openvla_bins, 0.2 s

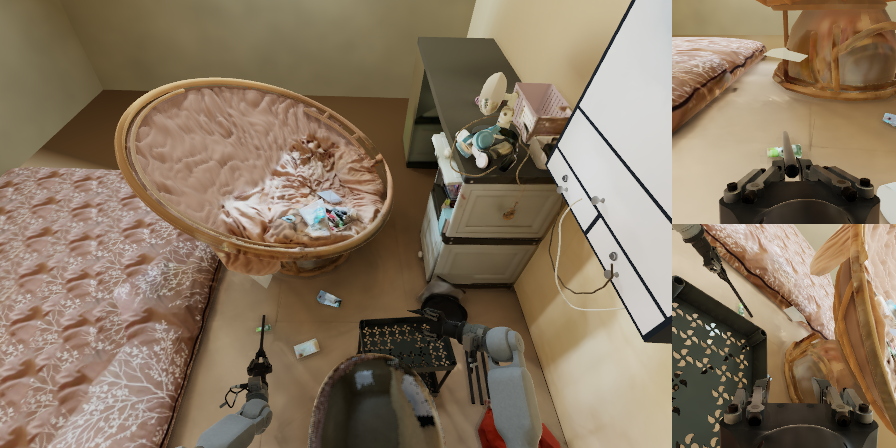R 249 316 1192, -75 -7 66, 2 -100 -8, 47. L -299 504 1421, -14 -40 91, 99 -11 10, 13. Camera 1489, 0 -69 -73

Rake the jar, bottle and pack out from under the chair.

128 128 128 128 128 128 126 129 145 113 128 128 129 0
